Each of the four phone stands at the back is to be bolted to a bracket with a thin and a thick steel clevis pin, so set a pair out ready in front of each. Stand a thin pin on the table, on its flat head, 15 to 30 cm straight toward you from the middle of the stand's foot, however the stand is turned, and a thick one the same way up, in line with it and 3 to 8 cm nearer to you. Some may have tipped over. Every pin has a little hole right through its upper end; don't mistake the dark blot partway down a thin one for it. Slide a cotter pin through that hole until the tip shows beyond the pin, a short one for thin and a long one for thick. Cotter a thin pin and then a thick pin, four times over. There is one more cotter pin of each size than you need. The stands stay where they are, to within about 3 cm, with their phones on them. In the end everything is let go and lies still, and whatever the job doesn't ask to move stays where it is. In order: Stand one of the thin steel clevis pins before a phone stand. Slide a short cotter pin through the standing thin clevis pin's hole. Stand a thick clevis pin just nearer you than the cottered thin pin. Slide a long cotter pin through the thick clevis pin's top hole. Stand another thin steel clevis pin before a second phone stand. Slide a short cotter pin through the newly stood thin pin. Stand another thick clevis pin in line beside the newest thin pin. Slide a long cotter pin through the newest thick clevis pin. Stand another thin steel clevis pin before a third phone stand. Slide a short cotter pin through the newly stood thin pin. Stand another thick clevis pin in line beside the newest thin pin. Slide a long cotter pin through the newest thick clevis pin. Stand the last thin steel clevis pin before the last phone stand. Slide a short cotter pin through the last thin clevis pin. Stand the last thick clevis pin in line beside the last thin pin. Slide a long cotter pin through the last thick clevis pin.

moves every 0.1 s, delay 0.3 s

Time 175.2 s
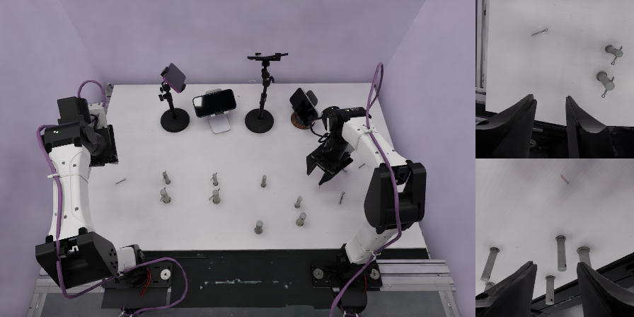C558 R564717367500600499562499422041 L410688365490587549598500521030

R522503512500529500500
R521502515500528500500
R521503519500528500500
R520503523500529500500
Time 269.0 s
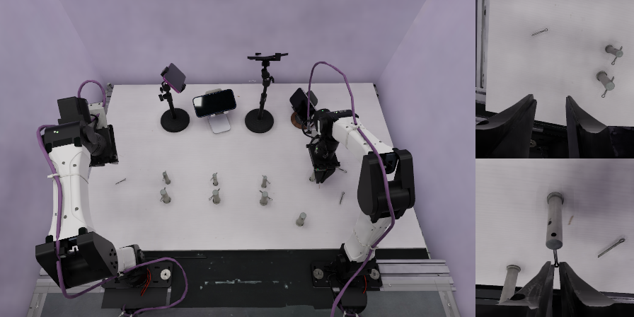C558 R567727370499600499599501510005 L410688365490587549598500521030

R500500503
hold
hold
hold
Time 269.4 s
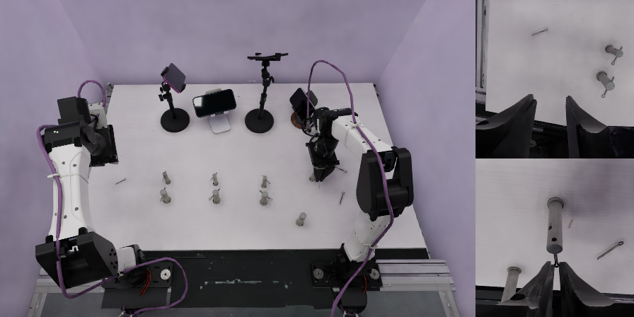C558 R567727371499600499599501510005 L410688365490587549598500521030

R500500501
R500500503
R499500504
R499500505
R499500505
R499500504
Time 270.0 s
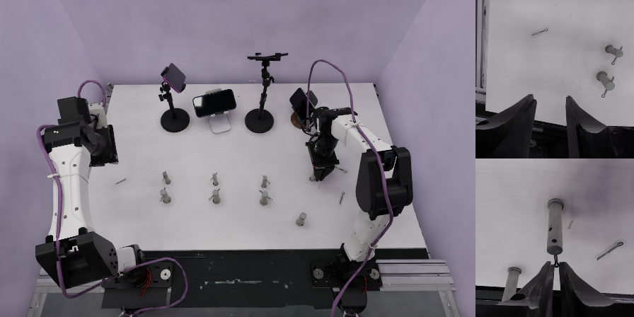C558 R567727371499600499599501510005 L410688365490587549598500521030

R499500504
R500500504
R500500503
hold
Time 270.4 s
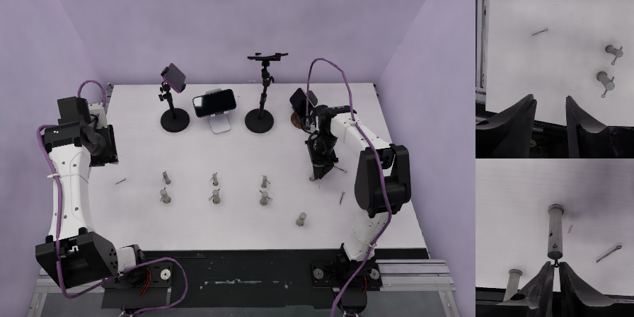C558 R566727373499600499599501510005 L410688365490587549598500521030

hold
hold
R500500500500501499537
R500500500500500499537
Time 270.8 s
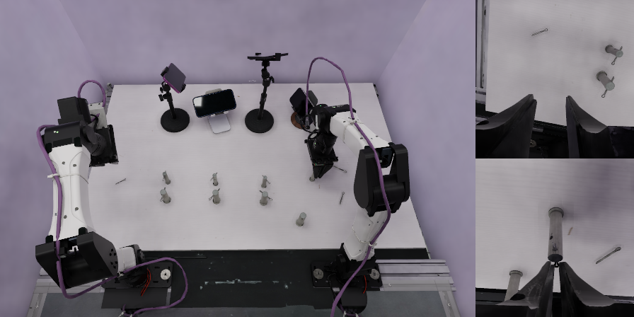C558 R566727374499600499599501510005 L410688365490587549598500521030

R500500500500500500531
hold
hold
hold
hold
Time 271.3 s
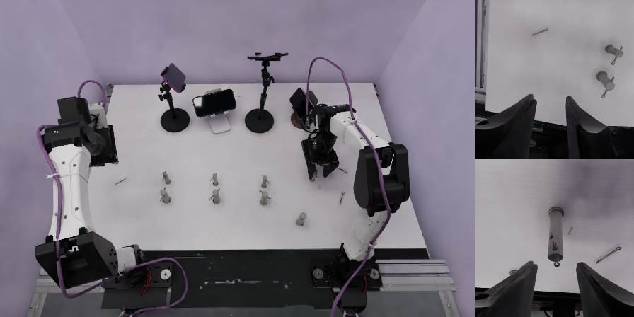C558 R566727374499600499599501510040 L410688365490587549598500521030

R499489496500503500500
R497478493500505500500
R492475480500511500500
R486475468501515500500
R486479464502516500500
R485485456501519500500
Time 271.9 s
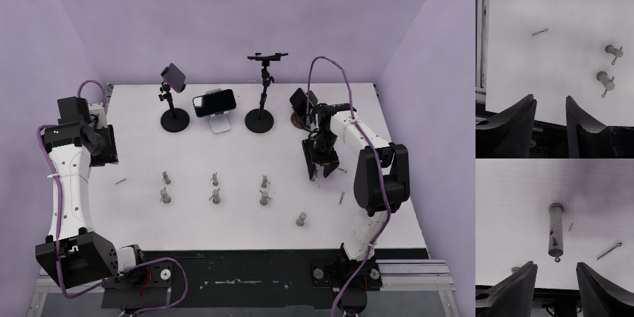C558 R566725373499600498600501507040 L410688365490587549598500521030

R486493453499522500500
R488499459498520499500
R487500458499521499500
R487500461500521500500
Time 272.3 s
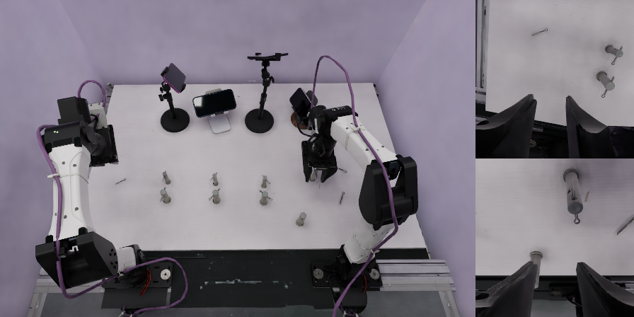C558 R561719365499600500600501494040 L410688365490587549598500521030

R488501461500521500500
R492500473501516500500
R494501478500514500500
R496503479499512499500
